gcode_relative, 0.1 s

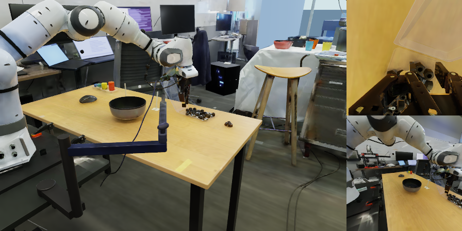R 738 -267 44, 11 2 -99, 95 29 11, 32. Camera -316 -940 501, 75 53 -39, 58 -81 0

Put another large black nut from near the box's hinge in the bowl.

G91 G1 X0.0 Y0.0 Z0.0 A0.0 B0.0 C0.0 S31.8
